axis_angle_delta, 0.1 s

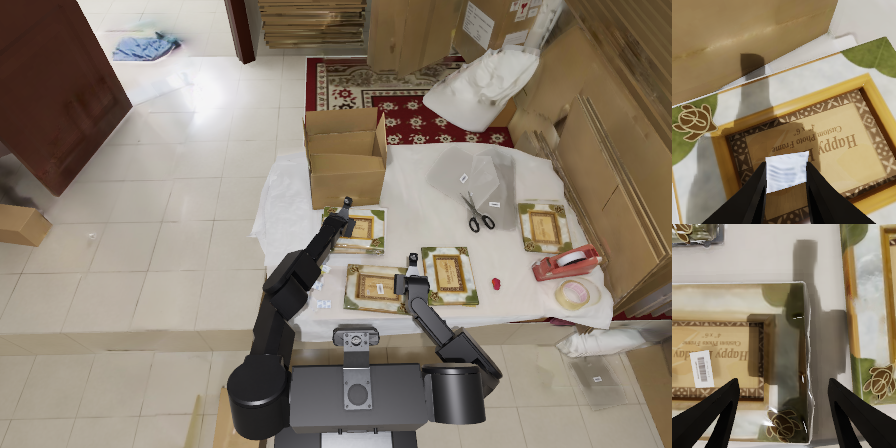R 427 -220 87, 46 -5 -89, -9 -100 0, 65. L 685 -10 90, 58 -27 -76, -43 -90 0, 27. Camera -151 50 1344, 55 -1 -83, -2 -100 0

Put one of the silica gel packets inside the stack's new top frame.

right position: 0.1 -0.1 0.1; rotation: -0.89 -0.42 0.19 0.4; gripper: 6.6
left position: -0.3 -0.6 -1.9; rotation: 0.00 0.85 -0.52 1.0; gripper: 2.1
